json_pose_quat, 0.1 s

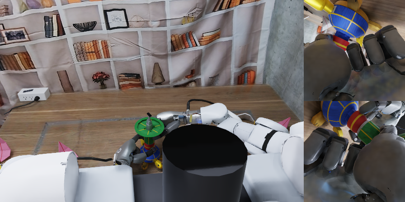R 500 5 119, -64 68 -36, -77 -58 28, 43, tips -35 -147 229, -32 -198 229, -7 -148 128, 12 -151 122, 32 -151 116. L 496 12 70, 40 -77 -49, 89 46 1, 39, tips -43 145 232, -45 195 233, -12 147 136, 10 150 133, 29 151 125. Camera -204 71 813, 80 -8 -59, -10 -99 0
{"right": {"position": [0.500, 0.005, 0.119], "rotation": [0.143, -0.701, 0.435, 0.547], "gripper": 0.043, "thumb": [-0.035, -0.147, 0.229], "index": [-0.032, -0.198, 0.229], "middle": [-0.007, -0.148, 0.128], "ring": [0.012, -0.151, 0.122], "little": [0.032, -0.151, 0.116]}, "left": {"position": [0.496, 0.012, 0.070], "rotation": [0.433, 0.453, 0.735, -0.257], "gripper": 0.039, "thumb": [-0.043, 0.145, 0.232], "index": [-0.045, 0.195, 0.233], "middle": [-0.012, 0.147, 0.136], "ring": [0.010, 0.150, 0.133], "little": [0.029, 0.151, 0.125]}}

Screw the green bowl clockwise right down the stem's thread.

{"right": {"position": [0.502, 0.004, 0.118], "rotation": [0.155, -0.691, 0.450, 0.544], "gripper": 0.028, "thumb": [-0.036, -0.146, 0.229]}, "left": {"position": [0.497, 0.014, 0.069], "rotation": [0.432, 0.453, 0.737, -0.256], "gripper": 0.000, "ring": [0.010, 0.149, 0.133]}}
